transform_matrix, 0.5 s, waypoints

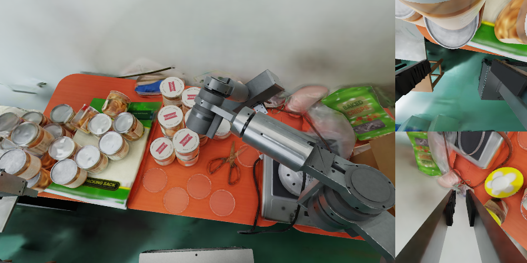R 655 -239 199, 30 -62 -72, -16 71 -68, 16. L 405 537 119, -2 0 -100, 1 -100 0, 96. Camera 289 2 781, 42 -3 -91, -4 -100 1
right matrix: -0.942 -0.159 0.295 0.655 -0.316 0.715 -0.624 -0.239 -0.112 -0.681 -0.724 0.199; gripper: 0.016
left matrix: 1.000 0.013 -0.023 0.405 0.013 -1.000 0.002 0.537 -0.023 -0.002 -1.000 0.119; gripper: 0.096

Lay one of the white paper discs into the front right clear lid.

right matrix: -0.806 -0.306 0.507 0.649 -0.527 0.762 -0.377 -0.111 -0.271 -0.570 -0.775 0.221; gripper: 0.015
